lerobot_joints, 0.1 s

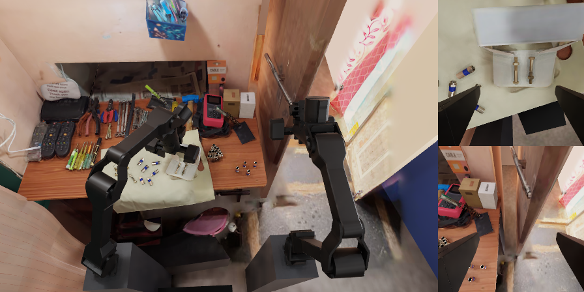R joints 0 69 73 -45 1 -1, 349 -312 281, 76 -2 -66, 0 -100 2, 86. L joints -33 122 106 -75 0 -13, 344 90 91, -1 0 -100, -34 -94 0, 85. Camera -141 -42 962, 52 -3 -85, -5 -100 1
{"right_j1.pos": 0.3, "right_j2.pos": 69.5, "right_j3.pos": 73.3, "right_j4.pos": -44.8, "right_j5.pos": 1.0, "right_j6.pos": -0.9, "right_grip.pos": 100, "left_j1.pos": -32.7, "left_j2.pos": 121.8, "left_j3.pos": 106.1, "left_j4.pos": -74.7, "left_j5.pos": 0.1, "left_j6.pos": -12.6, "left_grip.pos": 99}

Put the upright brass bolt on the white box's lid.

{"done": true}
